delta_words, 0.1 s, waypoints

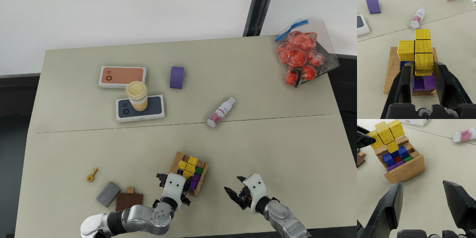R 150 935 224, -62 46 63, 76 16 63, 49. L 5 921 245, 40 45 79, 91 -8 -42, 23. Camera 1058, -2 90 43, 100 2 0

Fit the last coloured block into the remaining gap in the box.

R right 12 down 1 away 2 tipaway 2 cw 2 tipright 4 open 1 L right 1 down 14 ccw 1 tipleft 2 close 13
